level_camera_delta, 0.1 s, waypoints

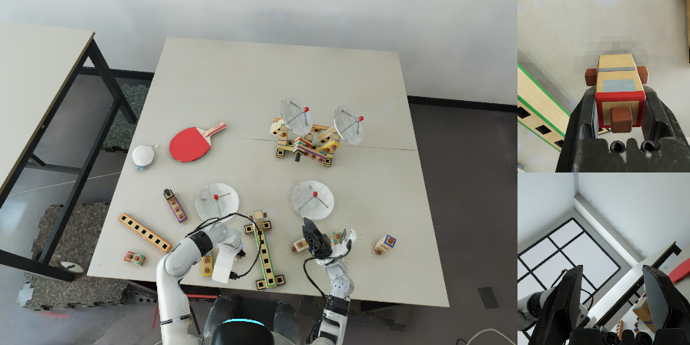R 147 835 274, -56 -50 66, 20 69 69, 50. L -71 992 229, 1 100 2, -97 1 22, 31. Camera 1050, 1 88 47, 100 -1 0

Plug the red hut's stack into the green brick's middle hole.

R490494496508495493501 L506472497499500501469
